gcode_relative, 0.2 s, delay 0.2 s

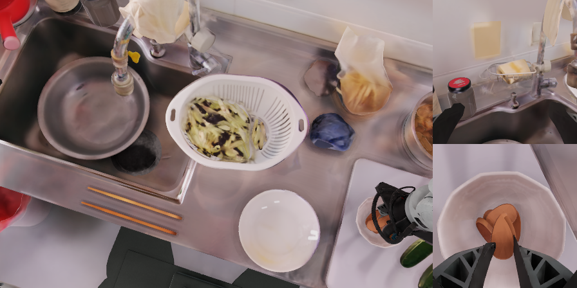R 365 -354 81, 0 0 -100, 52 85 0, 21. L 365 499 281, 83 -49 -26, -51 -86 -1, 82. Camera 173 -25 937, 27 9 -96, 31 -95 0

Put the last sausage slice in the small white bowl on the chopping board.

T1 G91 G1 X-0.5 Y-0.2 Z-5.7 A-0.1 B0.1 C0.1 S34.2
